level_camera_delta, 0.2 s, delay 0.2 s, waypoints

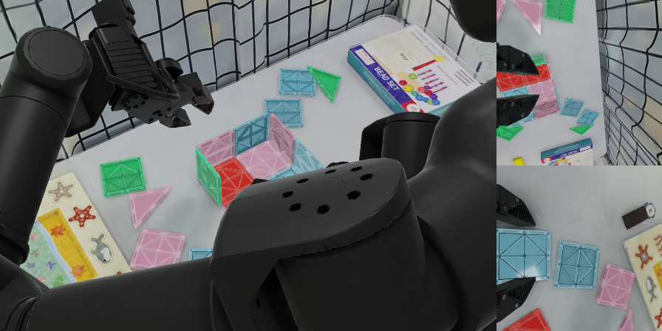R 24 864 497, -49 87 -7, -15 0 99, 74. L -82 669 661, 27 81 52, 86 -44 25, 30. Camera 872, 0 77 64, 100 0 0

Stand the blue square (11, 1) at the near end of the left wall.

R500490500500500500492 L500499501500500500499
